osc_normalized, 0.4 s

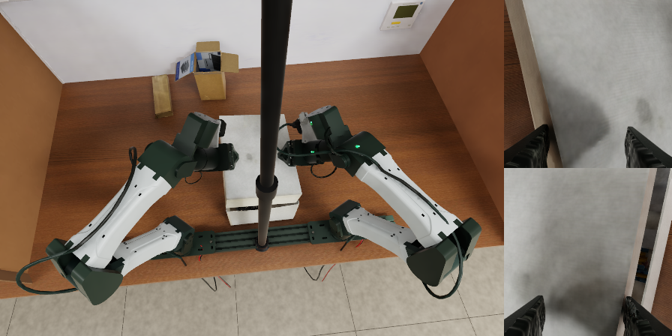R 187 -91 218, 40 52 -76, 21 -85 -47, 51. L 183 79 241, 42 -45 -79, -23 -89 38, 50. Camera -190 34 890, 46 -3 -89, -9 -100 -2

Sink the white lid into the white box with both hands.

[0.000, -0.005, -0.061, 0.000, 0.000, 0.000, -0.08, 0.000, -0.003, -0.068, 0.000, 0.000, 0.000, -0.07]
